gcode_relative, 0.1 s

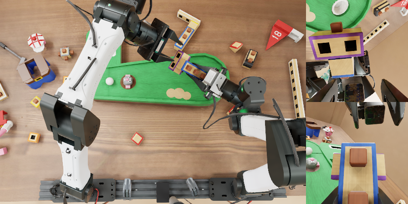R 348 -94 176, 55 83 -1, 76 -50 42, 31. L 376 -36 246, -9 -76 -64, 71 -50 49, 47. Camera 32 22 907, 28 1 -96, -1 -100 -1

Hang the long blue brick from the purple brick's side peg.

T1 G91 G1 X0.0 Y0.0 Z0.0 A0.0 B0.0 C0.0 S18.9
T2 G91 G1 X0.0 Y0.0 Z0.0 A0.0 B0.0 C0.0 S45.5
